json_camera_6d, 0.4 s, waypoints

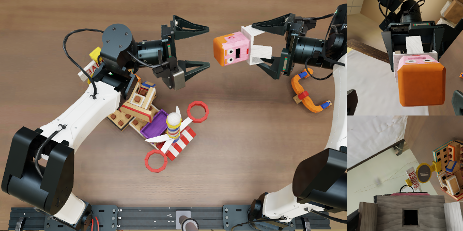R 188 -165 667, -88 -26 41, 8 75 66, 81. L 67 -147 641, 99 -9 -4, 9 69 71, 89. Camera 896, 1 -29 -96
{"right": {"position": [0.188, -0.165, 0.667], "rotation": [0.474, -0.614, 0.631, 0.085, 0.746, 0.661], "gripper": 0.081}, "left": {"position": [0.067, -0.147, 0.641], "rotation": [0.041, 0.713, -0.700, 0.093, 0.694, 0.714], "gripper": 0.089}}

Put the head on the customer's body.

{"right": {"position": [0.185, -0.165, 0.645], "rotation": [0.451, -0.642, 0.620, 0.068, 0.717, 0.693], "gripper": 0.065}, "left": {"position": [0.070, -0.147, 0.646], "rotation": [0.061, 0.698, -0.713, 0.096, 0.707, 0.700], "gripper": 0.090}}
